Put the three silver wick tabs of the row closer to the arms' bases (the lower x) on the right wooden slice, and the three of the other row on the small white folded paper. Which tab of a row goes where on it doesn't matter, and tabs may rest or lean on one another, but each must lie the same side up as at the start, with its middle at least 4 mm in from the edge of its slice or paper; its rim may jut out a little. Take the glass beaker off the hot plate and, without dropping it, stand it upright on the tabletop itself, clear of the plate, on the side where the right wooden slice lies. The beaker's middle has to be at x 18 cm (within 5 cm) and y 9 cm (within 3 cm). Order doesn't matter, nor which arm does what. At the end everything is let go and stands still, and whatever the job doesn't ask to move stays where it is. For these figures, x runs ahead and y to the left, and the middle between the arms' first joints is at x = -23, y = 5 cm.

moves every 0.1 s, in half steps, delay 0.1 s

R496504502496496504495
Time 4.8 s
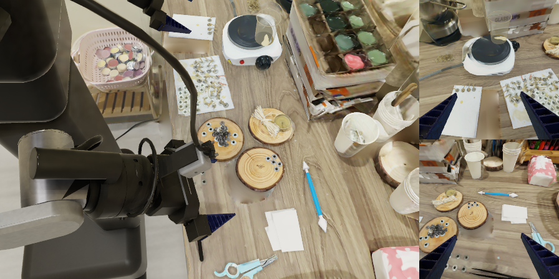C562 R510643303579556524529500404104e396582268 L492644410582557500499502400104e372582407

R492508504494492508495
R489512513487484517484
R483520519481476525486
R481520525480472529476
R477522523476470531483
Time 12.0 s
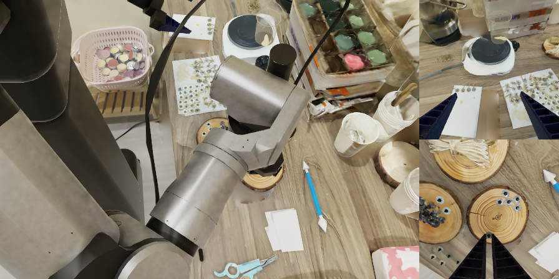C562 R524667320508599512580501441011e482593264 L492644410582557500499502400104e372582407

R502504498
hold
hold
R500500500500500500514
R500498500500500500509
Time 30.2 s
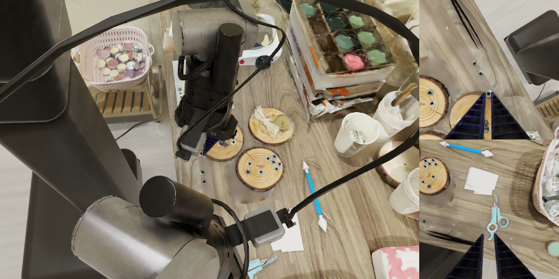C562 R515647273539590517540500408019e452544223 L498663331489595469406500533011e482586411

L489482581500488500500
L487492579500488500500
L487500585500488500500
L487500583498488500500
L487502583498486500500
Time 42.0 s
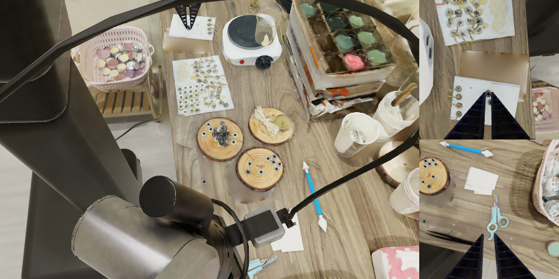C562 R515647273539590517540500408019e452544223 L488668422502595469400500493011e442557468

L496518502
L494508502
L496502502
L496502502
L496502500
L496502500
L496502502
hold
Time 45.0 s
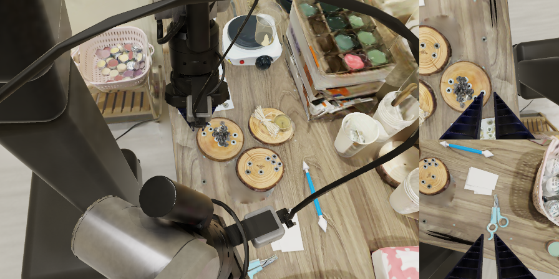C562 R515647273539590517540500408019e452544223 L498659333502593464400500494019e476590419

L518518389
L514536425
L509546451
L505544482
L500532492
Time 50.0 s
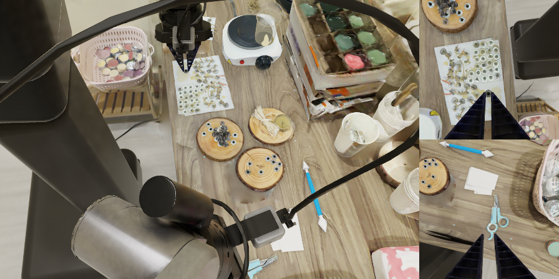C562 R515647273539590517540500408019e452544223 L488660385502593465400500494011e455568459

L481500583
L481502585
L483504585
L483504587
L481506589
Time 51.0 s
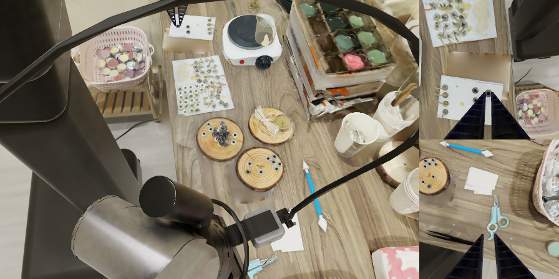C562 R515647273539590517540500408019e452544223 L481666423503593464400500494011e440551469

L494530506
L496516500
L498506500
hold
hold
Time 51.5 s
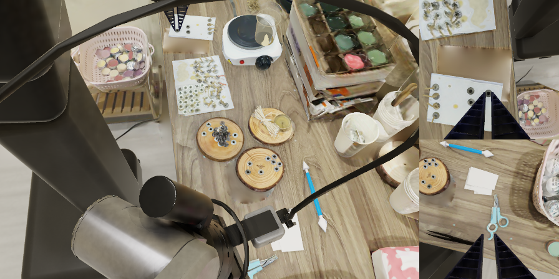C562 R515647273539590517540500408019e452544223 L480669423502594465400500494011e441553469

hold
hold
L498500500500500500509
L500500500500500500509
L502484500500500500507
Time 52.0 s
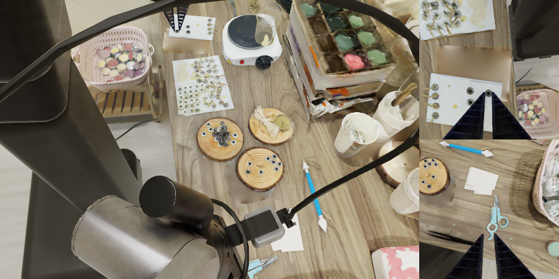C562 R515647273539590517540500408019e452544223 L480670423502594465400500494019e441552469

L506468498
L523458489496482496508
L539454478491464490508
L547452473489456489513
L546452469487454489510
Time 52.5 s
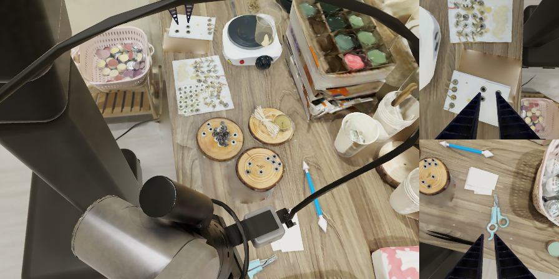C562 R515647273539590517540500408019e452544223 L487660420515591462404504471031e439547470

L550450469487454489514
L550450467487454489510
L554452467487454487514
L552454465487454487510
L550460465487452489514
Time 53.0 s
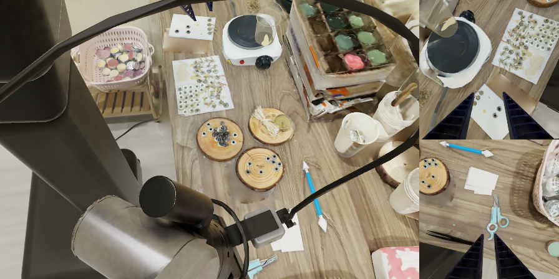C562 R515647273539590517540500408019e452544223 L502647414541584466427509432052e435547470

L550464465485454489510
L550468467485454489515
L550470469487452489510
L548472467487452489514
L548474469487454489509
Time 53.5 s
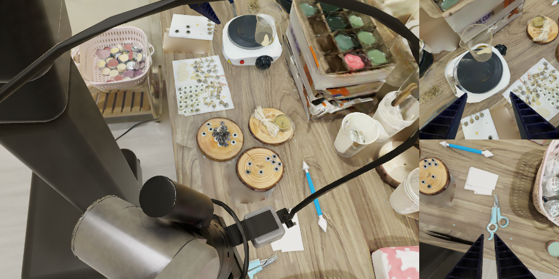C562 R515647273539590517540500408019e452544223 L515640407562576481464505407074e433562467

L541478474489462491510e504594462
L535482478491470490506e506580460
L521488487494480494505
L512492491496488498500
L510494495498494498500
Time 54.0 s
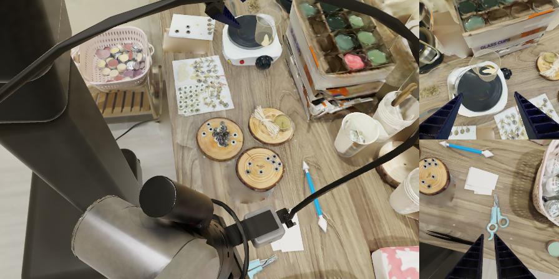C562 R515647273539590517540500408019e452544223 L522636403569572492488501401085e435579460

L506496496
hold
hold
L512504499
L522512499
L540524498
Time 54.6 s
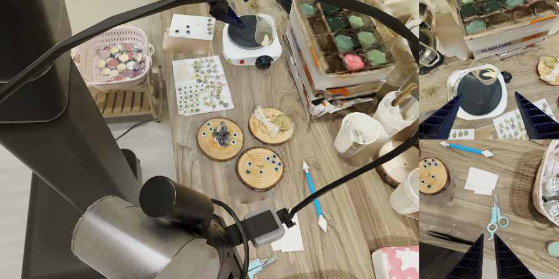C562 R515647273539590517540500408019e452544223 L525637403570571492489500401085e437581458

L552534495
L554536497
L550534497
L536524498
L524516499
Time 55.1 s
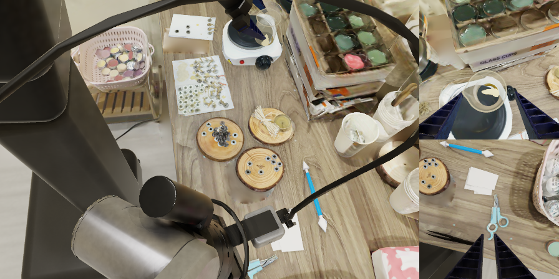C562 R515647273539590517540500408019e452544223 L537644402570571492489500401085e444585454

L510508499500500500481
L502502500500500500481
L500502498500500500469
L500502498500500500478
L498502498500500500479
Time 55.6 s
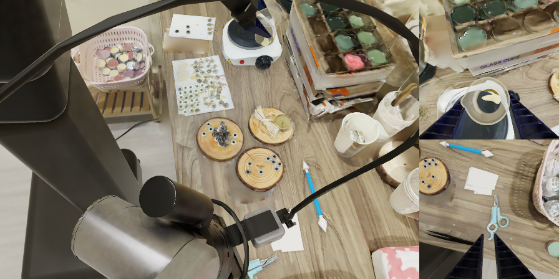C562 R515647273539590517540500408019e452544223 L539645402570571492489500401048e445586453

L498500500500500500489
L498502500500500500494
L498502500500500500494
L498488500500500500494
L498476500500500502504
L504468502
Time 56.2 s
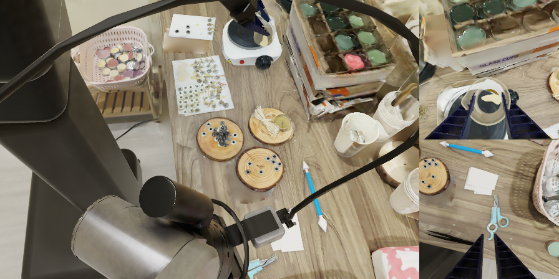C562 R515647273539590517540500408019e452544223 L538644402569572492489500401044e445586453

L508468502e502496502
L504480500e496502500
L502492498
hold
hold
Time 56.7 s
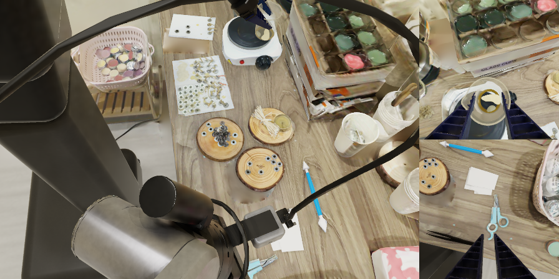C562 R515647273539590517540500408019e452544223 L538640402570571493489500401044e447586452

hold
L501498484500502498500
L500500468500506498500
L498502430500512500500
L498500404500516500500
L498504388498520500500
L498510390500520500500
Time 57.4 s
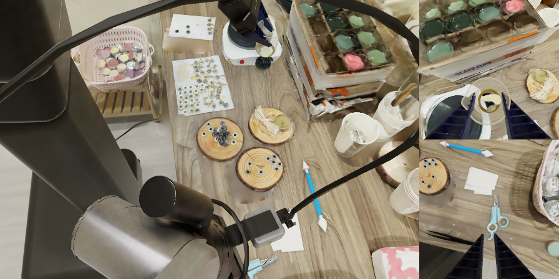C562 R515647273539590517540500408019e452544223 L538641383568571484478500402044e450591445

L499538416502514498500e513540443
L501564442502508498500e493542448
L495582478
L498576494
L498558504
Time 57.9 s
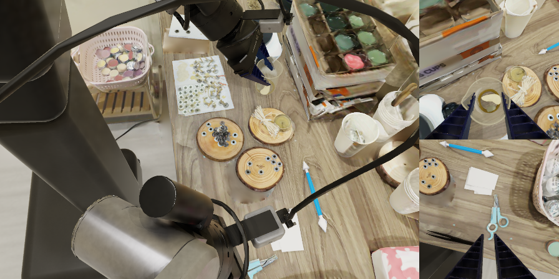C562 R515647273539590517540500408019e452544223 L538655370568570480471501404044e452598435

L498540502
L500524502
L498520500
L498512498
L498506500
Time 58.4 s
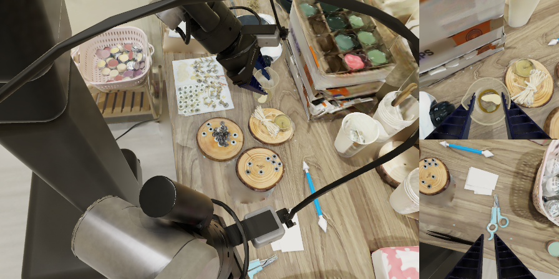C562 R515647273539590517540500408019e452544223 L538661370568571480471501404044e450600434

hold
hold
L500502500500500502514
L500504500500500502511
L502500502500500500525
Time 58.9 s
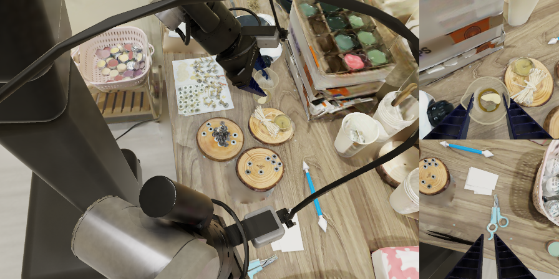C562 R515647273539590517540500408019e452544223 L537662370567571480472500404054e450600434

L500498500500500500518
L494490502500500500512
L486480505
L471462510500500500505
L461444512
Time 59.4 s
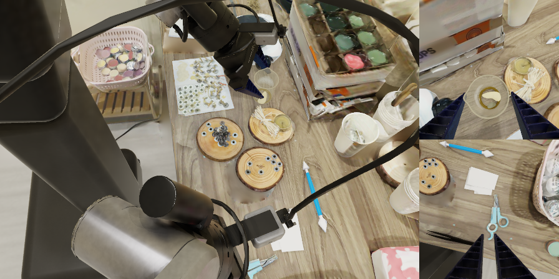C562 R515647273539590517540500408019e452544223 L535657371568571481471501404075e449599436

L461442510498500500505
L464448506
L474466505
L484478503
L492492502
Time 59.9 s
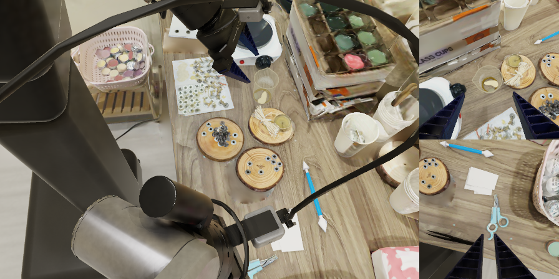C562 R515647273539590517540500408019e452544223 L527647373568571480471501404079e446597441

L498498502e492504496
hold
hold
hold
hold
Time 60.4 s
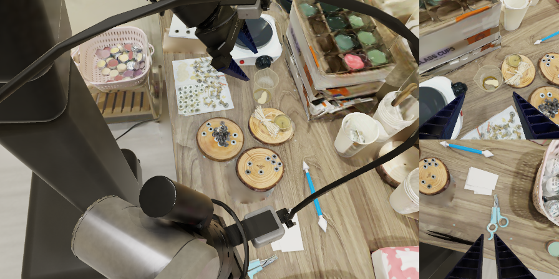C562 R515647273539590517540500408019e452544223 L527646374568571480471501404079e445597441

hold
hold
hold
hold
hold
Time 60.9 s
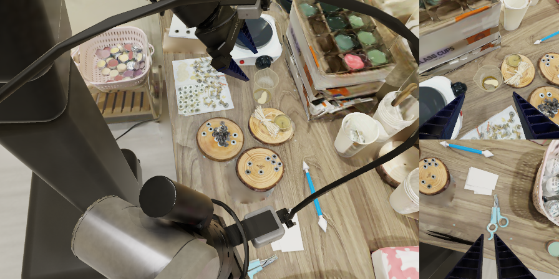C562 R515647273539590517540500408019e452544223 L527646373568571480471500404079e445597441

hold
hold
hold
hold
hold
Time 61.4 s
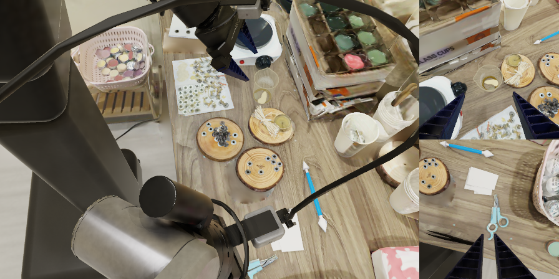C562 R515647273539590517540500408019e452544223 L527646373568571480471500404079e445597441

done
